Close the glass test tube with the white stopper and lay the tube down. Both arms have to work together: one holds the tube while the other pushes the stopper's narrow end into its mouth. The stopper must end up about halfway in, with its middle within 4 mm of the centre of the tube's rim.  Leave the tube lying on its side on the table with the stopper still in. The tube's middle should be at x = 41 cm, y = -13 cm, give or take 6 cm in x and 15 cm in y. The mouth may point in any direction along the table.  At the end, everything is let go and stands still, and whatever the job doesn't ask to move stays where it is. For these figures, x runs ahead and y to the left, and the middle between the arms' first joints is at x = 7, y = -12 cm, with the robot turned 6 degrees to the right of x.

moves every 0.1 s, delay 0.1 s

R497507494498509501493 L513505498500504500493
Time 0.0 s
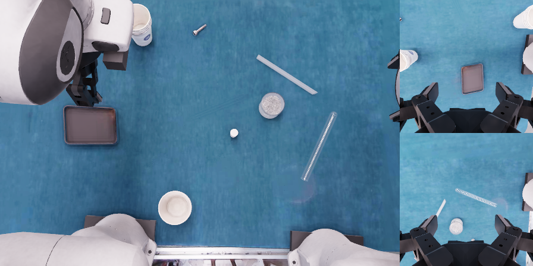C579 R580639297502600498493498400085e569554181 L453641305497600496493496400085e446553190

R493514488497517503493 L525509495500508500493
R488529478492533505488 L550519491500517499489
R483542469489545506493 L569529487500524498494
R482552464485553505488 L580539484500529497489
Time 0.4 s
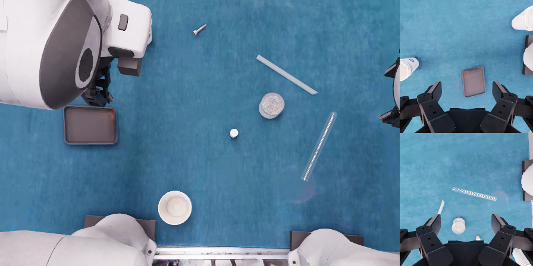C579 R578643295498600495473495404073e568554181 L461643304496600497484497401073e445552190

R483556464482556504493 L583544482499532497494
R485559468480558502489 L580549483499534498489
R486560472479558501493 L578552484498536498494
R488563478478557498489 L574557486498538498487
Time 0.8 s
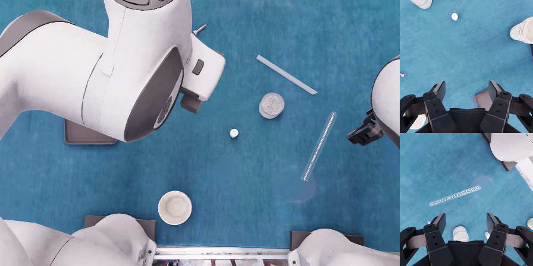C579 R573657284487598483427479435059e564552185 L485653299497600500454498411062e442550196

R489565482477557497493 L572562487497541498493
R490567485475556495489 L565570488497544498487
R491569488473555495493 L561577489497547498493
R493567491472551494495 L548580492497547498495
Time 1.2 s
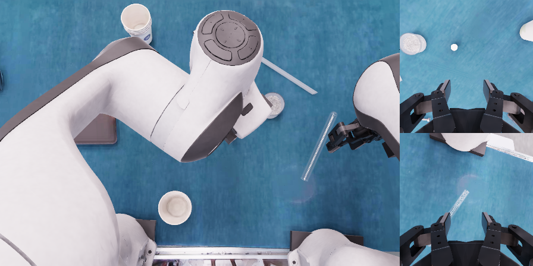C579 R570675278477593472404474492045e563548199 L506669295498600502421500439047e447546212

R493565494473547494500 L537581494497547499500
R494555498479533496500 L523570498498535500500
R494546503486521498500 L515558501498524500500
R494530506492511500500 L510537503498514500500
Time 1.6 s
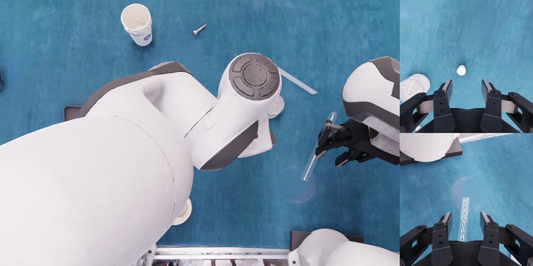C579 R569691275470588463409484537042e569546221 L516690292500600501403500475045e458546232

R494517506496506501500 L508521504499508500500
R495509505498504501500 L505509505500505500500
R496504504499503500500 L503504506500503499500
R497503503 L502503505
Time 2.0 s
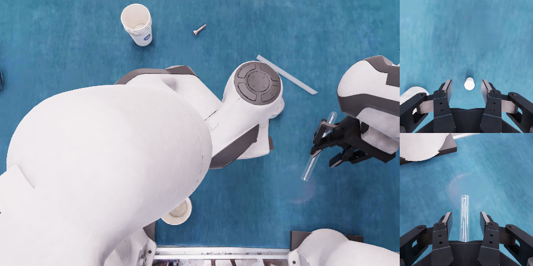C579 R569696276467586461411486543042e573547231 L517697292499600500401499483045e463548240

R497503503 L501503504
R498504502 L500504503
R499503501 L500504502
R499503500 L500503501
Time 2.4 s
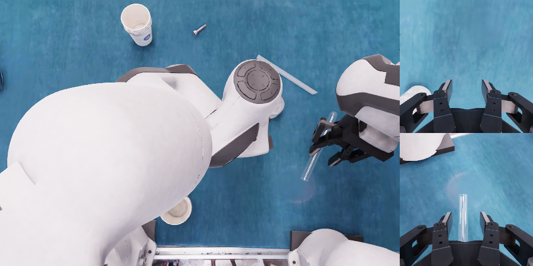C579 R568697276467586461411486544042e573547231 L518697293500600500401500485045e464548241

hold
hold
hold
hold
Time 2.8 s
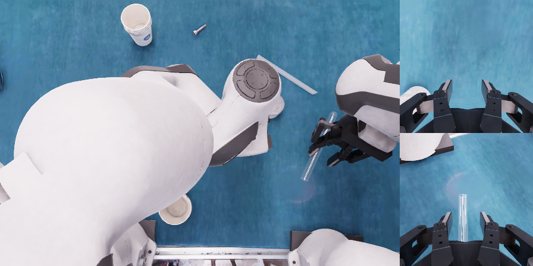C579 R568697276467586461412486545042e574547232 L518698293500600500401500485045e464548242

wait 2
L490498507
L479498515
L469497522
L463497525
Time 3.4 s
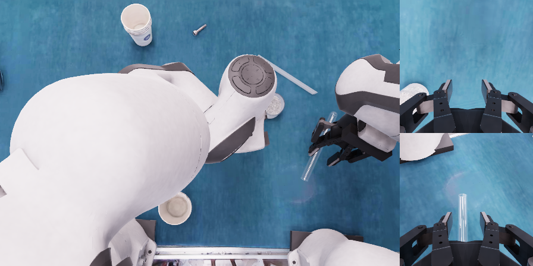C579 R568697276467586461412486545042e574547232 L515698295500600499401500485045e464548242

L467496520
L473496514
L484496505
L492496499
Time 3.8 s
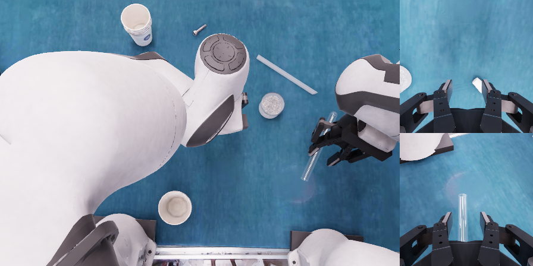C579 R568697276467586461412486545042e574547232 L506698303501600499401500484045e462548244

L496496495
L498496494
L498496494
L498496495
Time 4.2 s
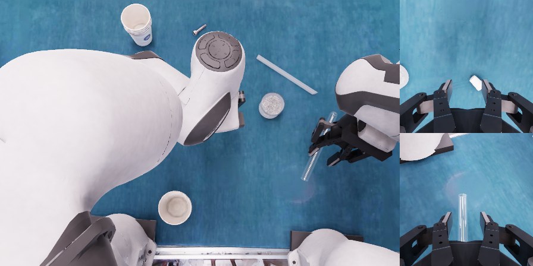C579 R568697276467586461412486545042e574547232 L505698304500600499401500485045e461548244

L499497496
L500498497
L501500498
L501501498
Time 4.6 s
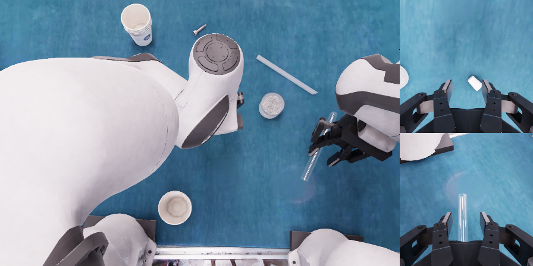C579 R568697276467586461412486545042e574547232 L504697303501600500401501485045e460547242

L501501499
hold
hold
hold
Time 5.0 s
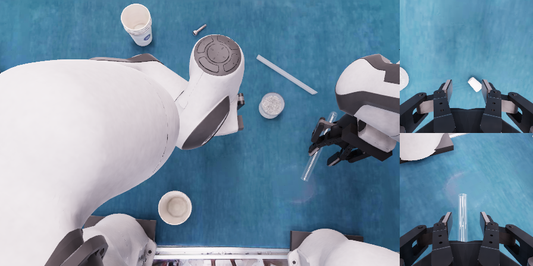C579 R568697276467586461412486545042e574547232 L504697302500600500401500485045e460547242

hold
R500503499 L496501506498491499500
R500507499 L490501510495483497500
R501510500 L486501514493476496500
R500513500 L484501517492473496500
R500516499 L485502518492472496500
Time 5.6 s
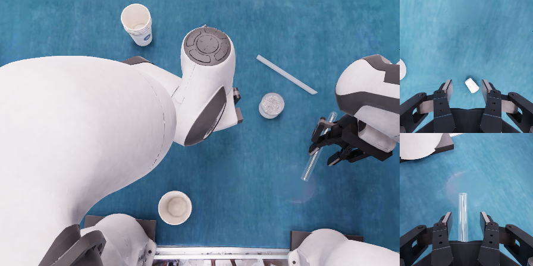C579 R568698277467586462412486545042e574547233 L502697303504600495405502469045e460547242

R500518499 L487504517491471496500
R499519499 L490506514491470496500
R499519499499498501500 L492508513491470496500
R499518500 L493511512491469496500
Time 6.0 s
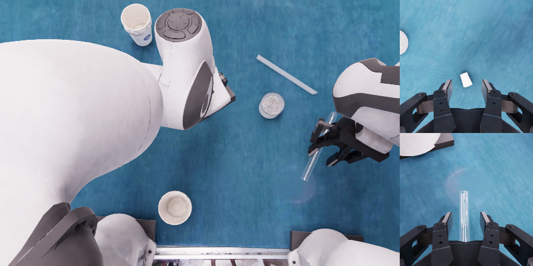C579 R568701276467586462412487545042e575548235 L499696306512599489418503443045e459548244

R499518500 L494512511490469496500
R499518501 L494520511492477498500
R500517502 L494527511495485499500
R500516502 L496531510497491500500
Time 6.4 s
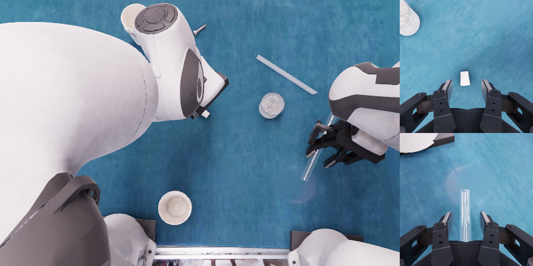C579 R568704276468586461412487545042e576549239 L497698307520597485435502424045e459549247

R499515502 L497533510499495501500
R499513503 L497529510
R499511504 L498525510
R500509504 L499518511
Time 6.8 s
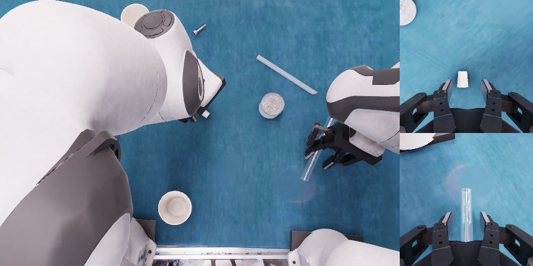C579 R568706275468586461412487545042e577549242 L497705306521596483440499420045e461551254

R500508504 L499512511
R500507504500498502460 L498508511502500500460
R500507504500498502460 L498507510502500500460
R500507503499499502462 L497506510502500500460
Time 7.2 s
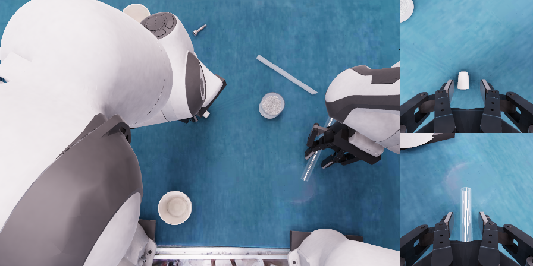C579 R568707276468586461411487545033e578550243 L497707307521596483440499420036e462553257

R500505502499500501472 L497507509502500500469
R501504501499500501481 L496507506501500500478
R501504500499500500482 L496507504501500501483
R501504500499500500482 L496507504501500501483
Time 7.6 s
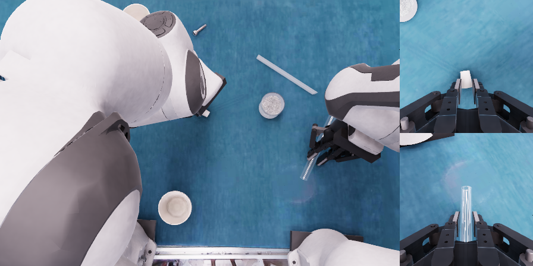C579 R568708277467586461411486544018e578550244 L497707308521596484440500420017e462553257

R501504500 L496507504501500501483
R501504500 L496507504
R501504500 L496507504
R501504500 L496507504
R501504500 L496507504
R501504500 L496507504501500501514
R501504500 L496507504501500501512
R501504500 L496507504501500501512
